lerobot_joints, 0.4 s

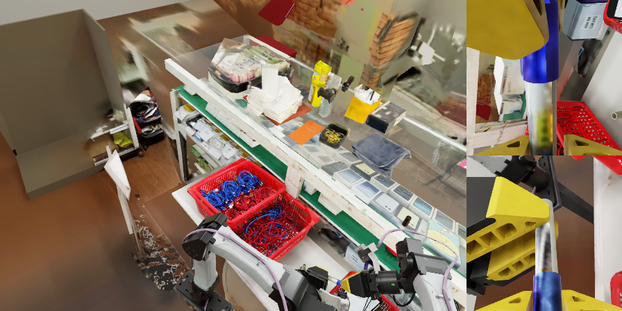R joints 25 90 84 -82 -60 -37, 188 -63 272, -35 79 -50, 74 -10 -67, 14. L joints -85 92 78 -59 -64 7, 175 0 257, 91 -6 -41, -42 -18 -89, 17. Camera -323 -65 1126, 58 44 -68, 60 -80 0
{"right_j1.pos": 24.9, "right_j2.pos": 89.8, "right_j3.pos": 83.7, "right_j4.pos": -81.7, "right_j5.pos": -60.1, "right_j6.pos": -37.0, "right_grip.pos": 15, "left_j1.pos": -85.2, "left_j2.pos": 91.7, "left_j3.pos": 78.0, "left_j4.pos": -58.8, "left_j5.pos": -64.3, "left_j6.pos": 7.4, "left_grip.pos": 18}

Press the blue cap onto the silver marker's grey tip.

{"right_j1.pos": 27.0, "right_j2.pos": 82.8, "right_j3.pos": 80.4, "right_j4.pos": -72.0, "right_j5.pos": -53.9, "right_j6.pos": -40.1, "right_grip.pos": 0, "left_j1.pos": -85.5, "left_j2.pos": 91.6, "left_j3.pos": 78.3, "left_j4.pos": -56.3, "left_j5.pos": -64.1, "left_j6.pos": 8.4, "left_grip.pos": 0}
